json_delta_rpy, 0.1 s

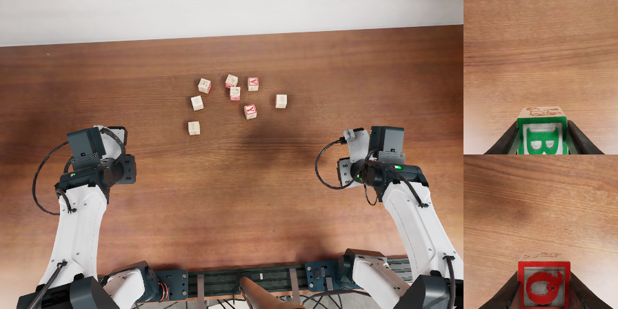R 257 -273 90, 39 5 -92, 13 -99 1, 29. L 293 297 109, 45 1 -89, -3 -100 -3, 30. Camera 23 31 897, 34 -1 -94, -6 -100 -1

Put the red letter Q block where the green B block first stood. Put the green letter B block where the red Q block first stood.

{"right": {"position": {"x": 4.9, "y": -13.5, "z": 0.3}, "rotation": {"roll": 0.1, "pitch": 0.3, "yaw": -1.9}, "grip": 0.00}, "left": {"position": {"x": -2.0, "y": 14.5, "z": 0.6}, "rotation": {"roll": 0.0, "pitch": 0.1, "yaw": 2.3}, "grip": 0.00}}
